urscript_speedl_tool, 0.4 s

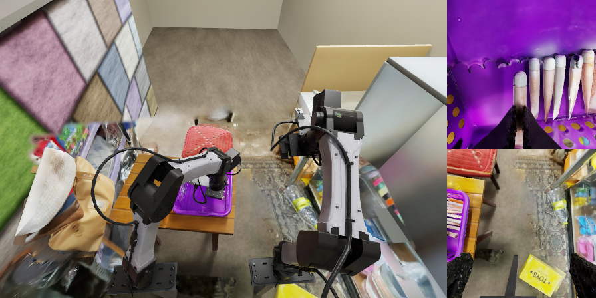R 236 503 413, -2 90 43, 100 1 4, 94. L -27 773 402, -8 100 1, 23 1 97, 8. Camera 810, 1 76 64, 100 -1 0

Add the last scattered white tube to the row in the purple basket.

speedl(in_tool([0.000, 0.000, 0.000, 0.00, 0.00, 0.00]), a=5) # right
rq_move(0) # right
speedl(in_tool([0.000, 0.001, 0.000, 0.00, 0.01, 0.00]), a=5) # left
rq_move(249) # left
